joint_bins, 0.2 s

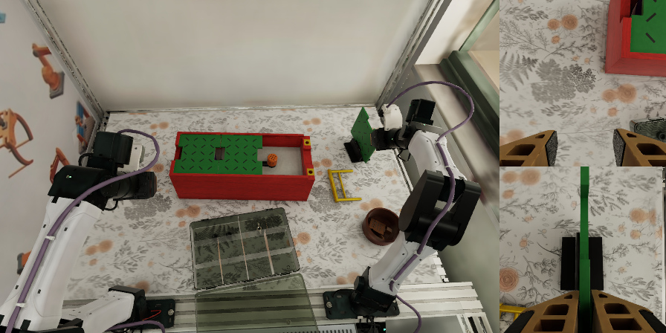R joints -21 106 86 -33 -18 -22, 467 -433 144, 63 8 -77, 12 -99 -1, 6. L joints -12 68 76 -70 -7 -9, 268 269 238, 48 0 -87, 0 -100 0, 40. Camera -102 16 879, 54 -3 -84, -5 -100 1

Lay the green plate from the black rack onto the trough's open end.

128 128 152 105 128 129 0 128 128 128 128 128 128 110
